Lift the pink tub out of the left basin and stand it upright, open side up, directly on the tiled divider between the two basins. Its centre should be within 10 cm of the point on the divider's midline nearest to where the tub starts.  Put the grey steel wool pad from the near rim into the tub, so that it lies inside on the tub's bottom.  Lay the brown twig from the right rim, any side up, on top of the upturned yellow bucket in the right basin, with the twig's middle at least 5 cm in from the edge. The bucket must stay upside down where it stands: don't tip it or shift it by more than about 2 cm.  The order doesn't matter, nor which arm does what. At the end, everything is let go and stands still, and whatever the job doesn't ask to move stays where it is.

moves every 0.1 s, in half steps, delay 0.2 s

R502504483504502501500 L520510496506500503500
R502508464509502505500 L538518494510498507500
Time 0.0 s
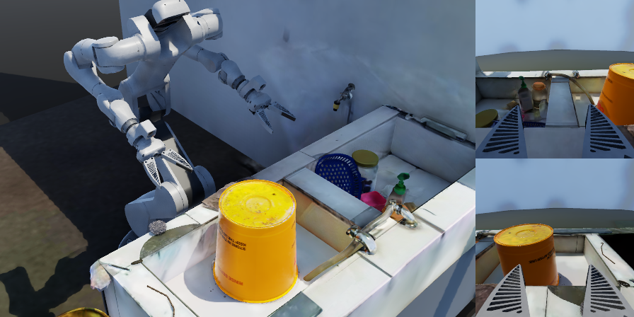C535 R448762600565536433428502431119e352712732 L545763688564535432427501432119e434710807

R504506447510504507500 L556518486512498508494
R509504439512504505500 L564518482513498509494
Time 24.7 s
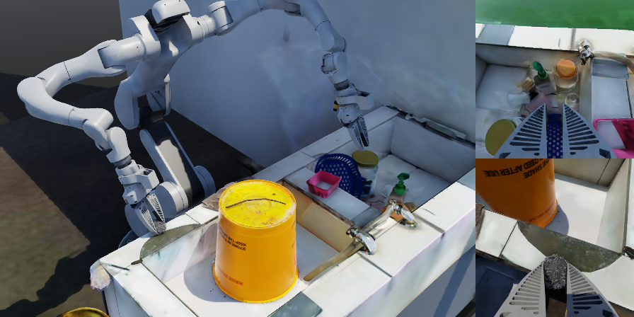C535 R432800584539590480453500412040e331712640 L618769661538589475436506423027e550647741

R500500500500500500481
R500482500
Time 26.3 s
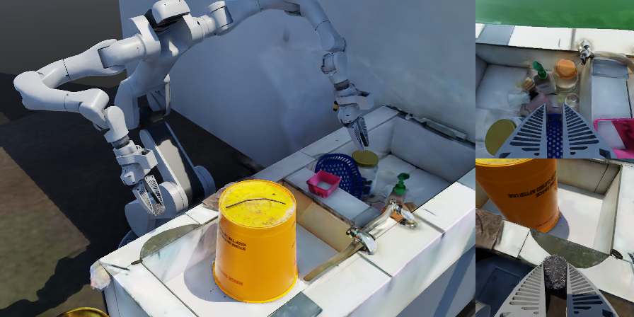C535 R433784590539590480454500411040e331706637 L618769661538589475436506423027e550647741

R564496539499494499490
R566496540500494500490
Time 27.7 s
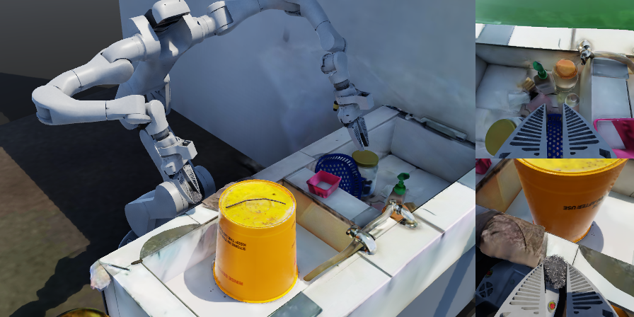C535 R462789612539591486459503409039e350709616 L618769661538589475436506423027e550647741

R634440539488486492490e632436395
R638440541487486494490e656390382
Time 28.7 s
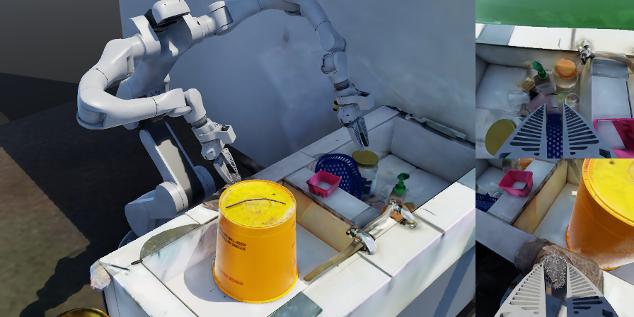C535 R500786631542590490465505406039e396692592 L618769661538589475436506423027e550647741

R587486511497502497490
R577496516499504499490
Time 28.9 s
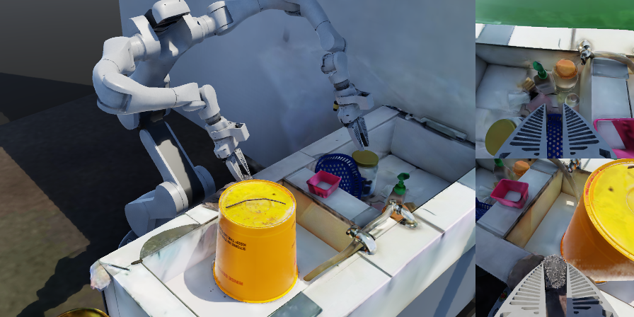C535 R511782628543589484464500407039e409685591 L618769661538589475436506423027e550647741

R572502516e585470522
R573502517500504500490e584462527
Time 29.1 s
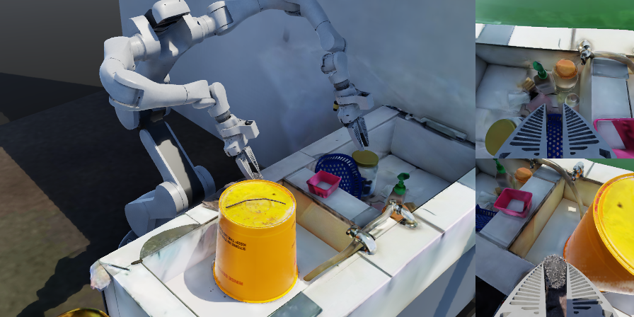C535 R517781629544588483463500407039e416684592 L618769661538589475436506423027e550647741

R581492511
R582492514499504499490
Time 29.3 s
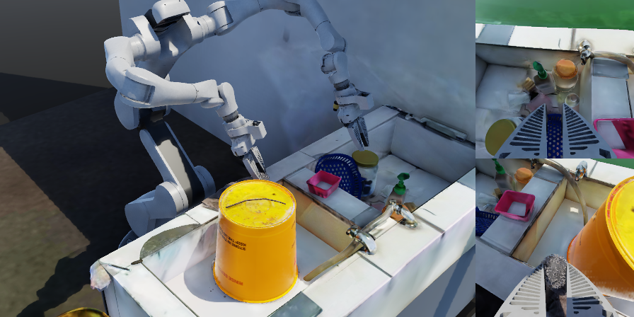C535 R525783631542589483461500408039e425682595 L618769661538589475436506423027e550647741

R576498520e573480538
R572504522500502500490e570476544
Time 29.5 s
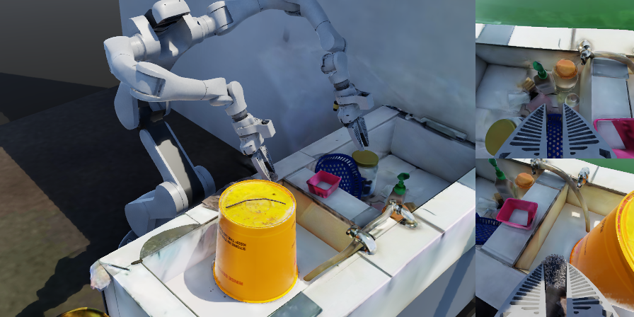C535 R531782632543588482460500408039e431680598 L618769661538589475436506423027e550647741

R577496516499504499490
R577496516
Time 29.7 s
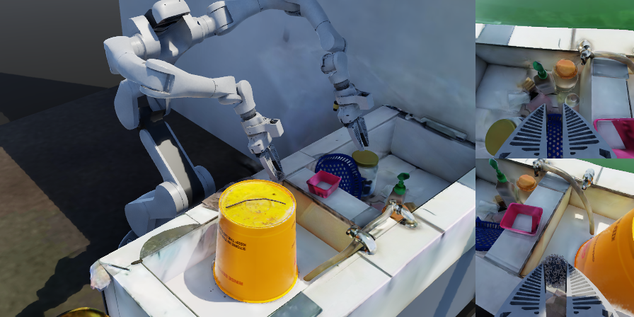C535 R538783634542589482459501409039e437679601 L618769661538589475436506423027e550647741

R575500521499502499490
R571504523500502500490e560490556
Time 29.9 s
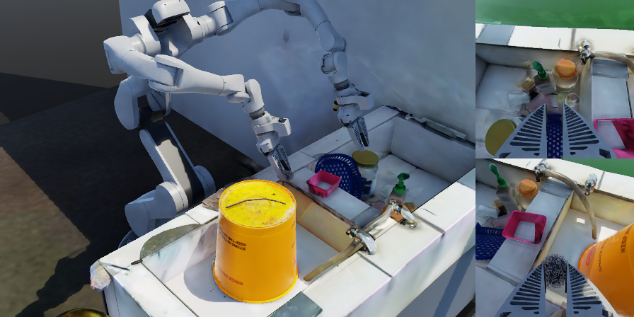C535 R546782634542588480457500410039e444678606 L618769661538589475436506423027e550647741

R571504526501504501490e559490560
R576496517
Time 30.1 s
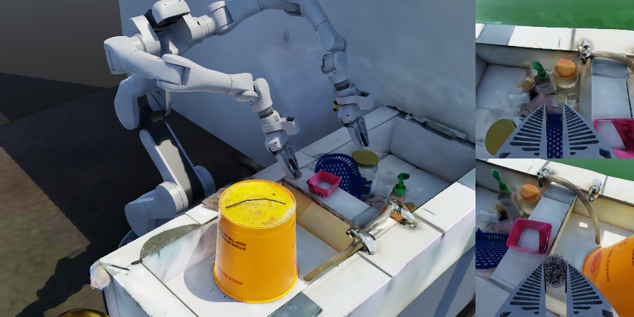C535 R553782636542588480456500410039e449679610 L618769661538589475436506423027e550647741

R576500520499502499490
R572508524
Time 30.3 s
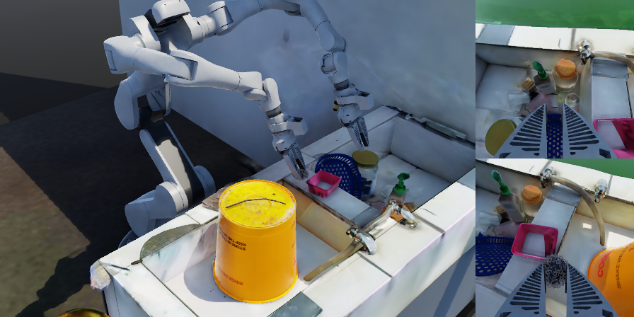C535 R560783637541589479455500411039e455679616 L618769661538589475436506423027e550647741

R569518524501502501490
R568524523501504501490
